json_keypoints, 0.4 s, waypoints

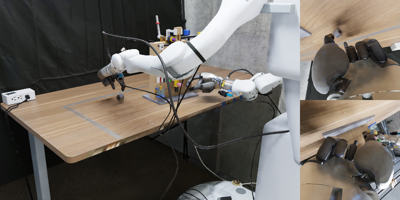R 410 5 70, 50 63 -60, -84 52 -15, 29, tips -81 -144 223, -78 -180 224, -38 -138 130, -17 -140 127, 0 -149 119. L 645 270 67, 6 -26 -97, 98 22 0, 44, tips -60 143 220, -59 199 221, -22 149 125, -2 151 121, 15 158 110. Camera -520 1135 496, 69 -64 -32, -68 -73 0
{"right": {"points": [349.9, -70.6, 142.1, 430.6, -8.3, 74.2, 389.5, 17.4, 66.7], "thumb": [-80.8, -143.6, 223.2], "index": [-77.5, -180.0, 223.9], "middle": [-38.4, -137.5, 129.9], "ring": [-16.9, -139.7, 127.3], "little": [0.0, -149.0, 118.5]}, "left": {"points": [638.2, 300.4, 182.7, 676.8, 276.9, 66.9, 613.9, 262.6, 66.8], "thumb": [-59.5, 143.4, 220.1], "index": [-59.4, 198.6, 221.1], "middle": [-22.2, 148.7, 125.2], "ring": [-1.8, 150.8, 121.5], "little": [14.9, 158.3, 110.5]}}

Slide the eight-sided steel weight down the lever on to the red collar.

{"right": {"points": [359.8, -81.3, 128.3, 436.7, -10.6, 64.0, 393.9, 17.4, 63.9], "thumb": [-80.4, -144.4, 223.0], "index": [-77.2, -179.2, 223.7]}, "left": {"points": [638.3, 300.5, 182.6, 678.3, 277.5, 66.8, 612.4, 262.4, 66.8], "thumb": [-59.5, 143.6, 220.1], "index": [-59.3, 198.4, 221.1], "little": [14.9, 158.4, 110.4]}}
